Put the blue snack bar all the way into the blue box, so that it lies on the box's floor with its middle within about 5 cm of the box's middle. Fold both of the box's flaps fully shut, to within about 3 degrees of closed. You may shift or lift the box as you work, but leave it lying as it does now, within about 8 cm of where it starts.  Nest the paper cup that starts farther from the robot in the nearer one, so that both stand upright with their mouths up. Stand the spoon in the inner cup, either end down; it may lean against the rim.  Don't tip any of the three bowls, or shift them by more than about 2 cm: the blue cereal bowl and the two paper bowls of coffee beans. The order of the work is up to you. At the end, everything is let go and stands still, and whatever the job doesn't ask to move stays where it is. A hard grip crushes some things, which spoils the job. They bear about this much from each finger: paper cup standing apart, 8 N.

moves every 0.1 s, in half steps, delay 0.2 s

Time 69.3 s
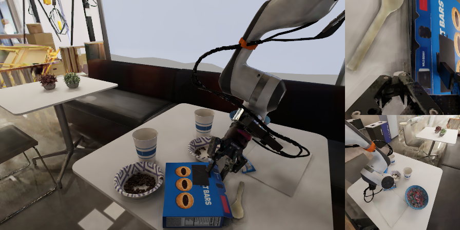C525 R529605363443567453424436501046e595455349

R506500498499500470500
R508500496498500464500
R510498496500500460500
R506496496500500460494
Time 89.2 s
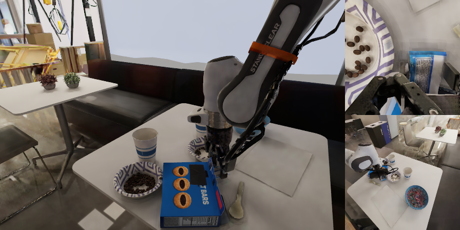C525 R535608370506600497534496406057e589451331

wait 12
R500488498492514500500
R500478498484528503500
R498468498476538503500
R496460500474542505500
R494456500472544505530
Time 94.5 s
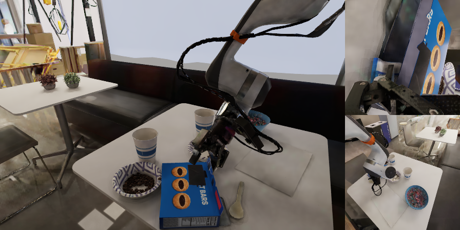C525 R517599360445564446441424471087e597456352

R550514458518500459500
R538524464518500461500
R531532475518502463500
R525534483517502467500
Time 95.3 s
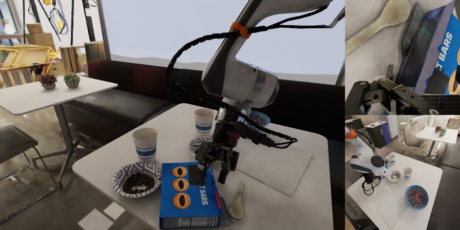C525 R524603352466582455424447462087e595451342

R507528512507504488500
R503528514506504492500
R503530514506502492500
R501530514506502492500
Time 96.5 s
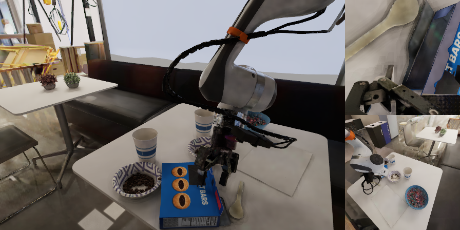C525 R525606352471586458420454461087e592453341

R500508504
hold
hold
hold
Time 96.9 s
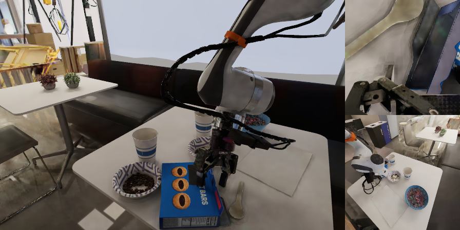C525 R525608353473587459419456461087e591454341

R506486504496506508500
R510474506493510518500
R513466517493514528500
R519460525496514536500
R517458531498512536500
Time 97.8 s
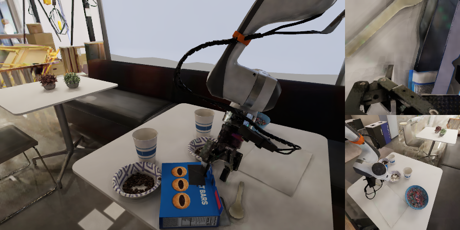C525 R527607361456581462423444470087e596453346

R488468501497498518500
R484470503495498518500
R482472507495500518500
R484474507495500518500
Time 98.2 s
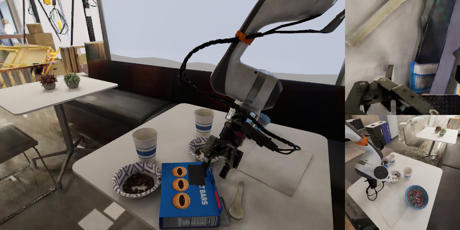C525 R527606363451578461426440470087e597453348

R486478505497500514500
R488482499497500512500
R488482495497500512500
R490484492497500512500
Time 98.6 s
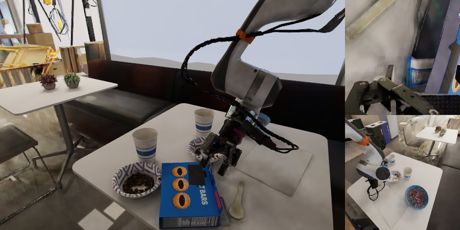C525 R526605365449577461428437471087e598453349

R490484494497500512500
R494486496498500510500
R498490498
R500494498
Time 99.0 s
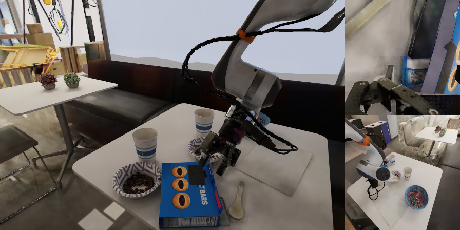C525 R525604364447574460430435472087e599453350

R502496496
R502498496
R504498496
R504498496
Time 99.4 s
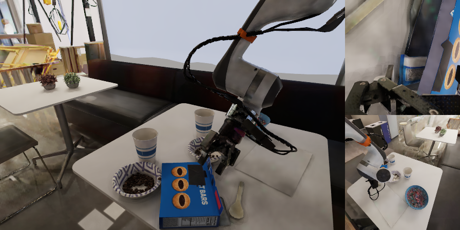C525 R524603365445573460432433472087e599453350

R504498498
R504498500
hold
hold
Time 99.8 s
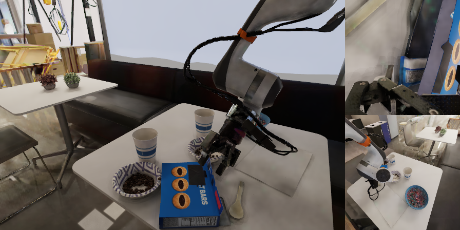C525 R525603364445573460432433472087e599453350

hold
hold
hold
hold
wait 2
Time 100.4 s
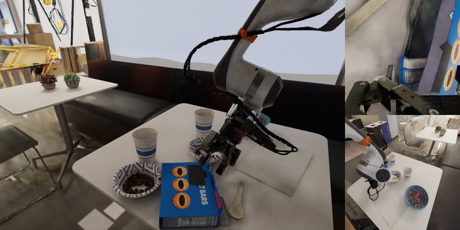C525 R525602364445573460432433472087e600453350

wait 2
R490504498500498500500
R478506497500496500500
R470508493498494502500
R460510490498494504500
R455512486496494504500
R455516484494496506500
R463518488494498504500
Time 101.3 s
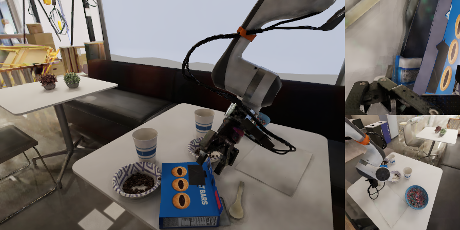C525 R523602363445573459433432471087e599453350

R464520490494498506500
R466520491494500506500
R464520492494498508500
R468518493496498506500
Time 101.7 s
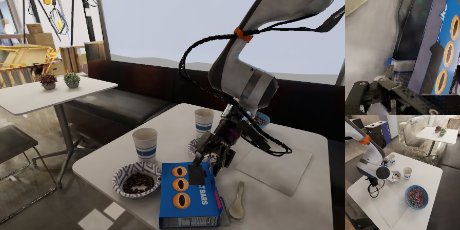C525 R519602362444571458434431471087e598454350

R468518493496498506500
R466516491496500506500
R464516490494500508500
R470516491496498506500
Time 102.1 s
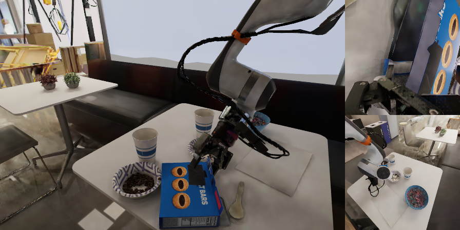C525 R517602361443570457435429471087e597455351

R476516493496498504500
R480516497
R480514497
R480514497
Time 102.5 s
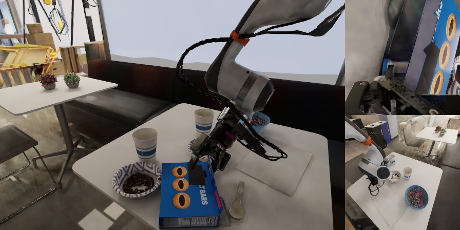C525 R516602360442569457436428472087e597456351

R482514497
R484514497
R490512498
R494510498
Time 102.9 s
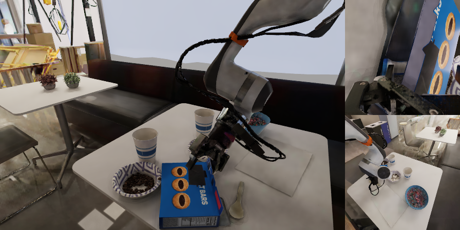C525 R514603360441568456437428472087e596457351

R498508498
R502510498
R502510498
R502508498
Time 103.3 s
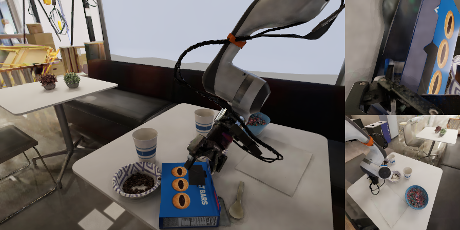C525 R513603360441567456438427473087e596458352

R502508498
R504508498
R504508498
R504508500
R504508500
R504508498
R502508490
R501506482
R501504474
R501504468
R507500470
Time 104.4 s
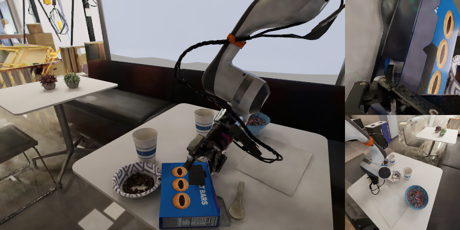C525 R512603359440567456438426473087e595458352

R513494473
R525488485
R538480496
R550474500506500492500
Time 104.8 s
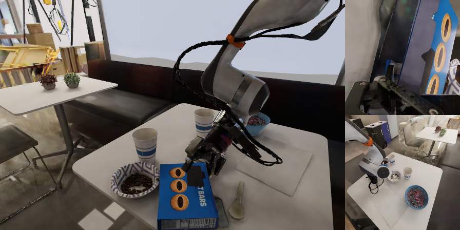C525 R511603356440566455439426473087e595458352

R564468501508500490500
R568470497507494482500
R568472491505486476500
R561474485505482470500
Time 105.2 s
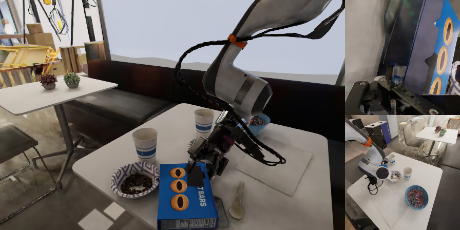C525 R514603356441567455438427473087e596457351

R555478482505482466500
R547490476509488466500
R539498474513494465500
R535504476515500469500
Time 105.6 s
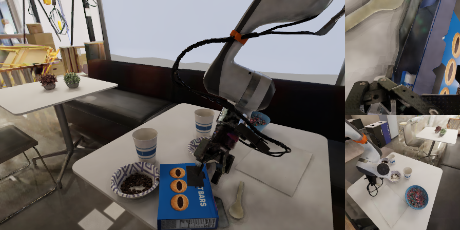C525 R520603354454573450432435466087e596455349

R531502481515502473500
R528500493517502473500
R526498505517502471500
R522494511517502475500
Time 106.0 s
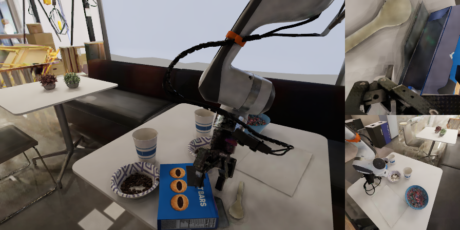C525 R522607349465581453426445462087e593454344

R519496513513504481500
R515498513509504488500
R515498513506504492500
R515500513506502494500
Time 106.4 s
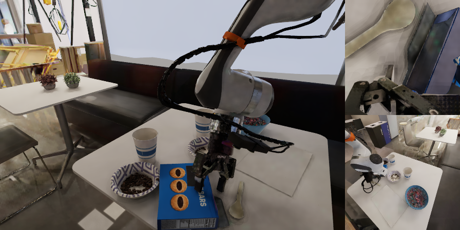C525 R523609348473586457421455459087e591454341

R515502513506502494500
R515504513506502494500
R515504513506502494500
R515504513506502494500
R515504513506502494500
R515504513506502494500
R515504513506502494500
R513502513506504496500
R513502513506504496500
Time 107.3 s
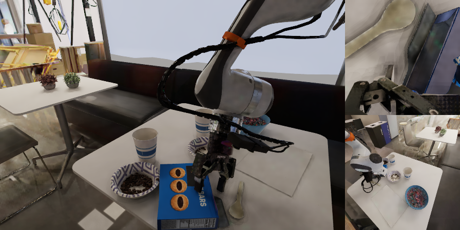C525 R523609348474586457421455458087e590454340

R513502513504504496500
R513502513504504496500
R513502513504504496500
R513502513504504496500
R513502513504504496500
R513502513504504496500
R508496502506512496500
R504488492508522496500
R503488482510532496500
R503488476510538498500
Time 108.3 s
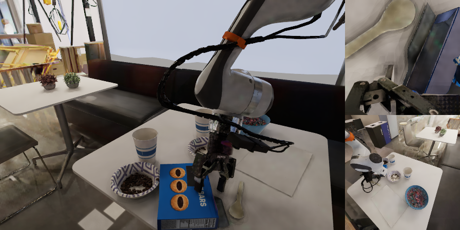C525 R523609348474587458420456460087e590454340

R503490474508534498500
R505490472504528498500
R505492470502524500500
R505492470500520500500
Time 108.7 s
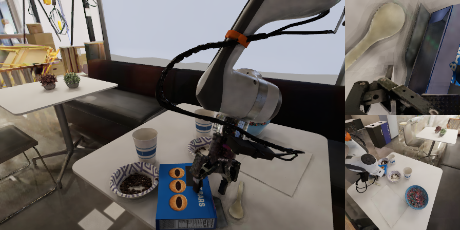C525 R522608347468589467413458472087e590453338

R507494472500514500500
R507494474500510500500
R509496480
R509498482
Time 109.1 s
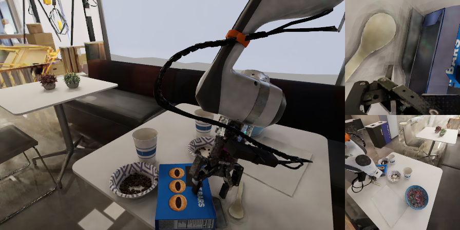C525 R521608345465589470411459480087e590452337

R509500482
R509502484
R509502484
R509502484
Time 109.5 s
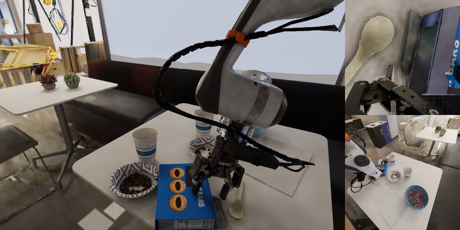C525 R521608344464589471411459482087e590452337

R509502484
R509502484
R509502484
R509502486
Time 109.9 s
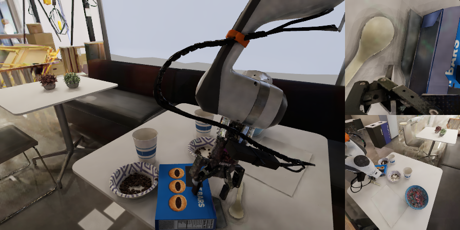C525 R521608344464589472411458482087e590452337

R509502488
R510502490
R510502490
R510502492
R510502492
R510502492
R510502492
R510502494
R510502494
R510502494
